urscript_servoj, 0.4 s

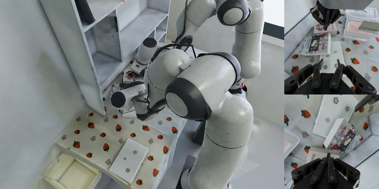R joints 19 20 -1 -130 -25 166 -94, 573 -108 98, 31 1 -95, 67 71 23, 0. L joints -20 15 -1 -136 -74 152 120, 492 57 93, 13 -54 -83, -96 -26 2, 55. Camera 153 578 989, 28 -53 -80, -89 -46 0
servoj([0.3283, 0.3446, -0.0177, -2.2701, -0.4292, 2.9018, -1.6424]) # right
rq_move(254) # right
servoj([-0.3536, 0.2595, -0.0223, -2.3806, -1.2972, 2.6608, 2.0987]) # left
rq_move(96) # left

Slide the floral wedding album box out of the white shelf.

servoj([0.3276, 0.3384, -0.0100, -2.2771, -0.4299, 2.9245, -1.6380]) # right
rq_move(255) # right
servoj([-0.3535, 0.2818, -0.0318, -2.3633, -1.3302, 2.6946, 2.1308]) # left
rq_move(95) # left
